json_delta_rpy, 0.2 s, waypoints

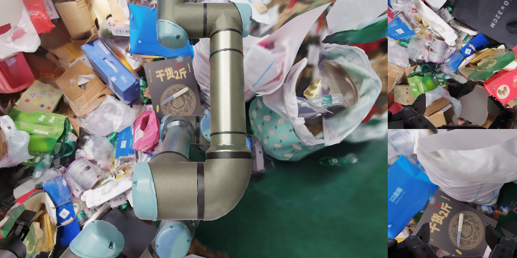R 219 -480 625, -1 -19 -98, -86 50 -9, 78. L 378 279 716, 45 3 -89, -1 100 3, 87. Camera 12 -14 1308, 8 -21 -98, -94 -35 0

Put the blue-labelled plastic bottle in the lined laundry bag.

{"right": {"position": {"x": 54.3, "y": 64.7, "z": -22.2}, "rotation": {"roll": -1.2, "pitch": 2.5, "yaw": 4.8}, "grip": 0.95}}
